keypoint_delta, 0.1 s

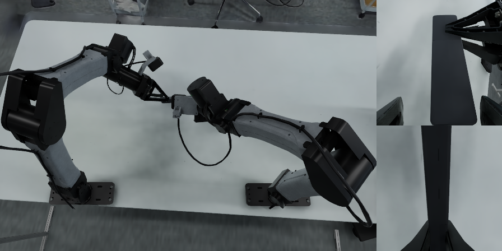R 24 730 346, -29 76 59, 2 -61 79, 13. L -86 710 351, 82 52 -23, 31 -75 -59, 68. Camera 817, 0 94 33, 100 0 0

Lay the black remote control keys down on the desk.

R500500500500492510500508490 L510494495501504509501497502
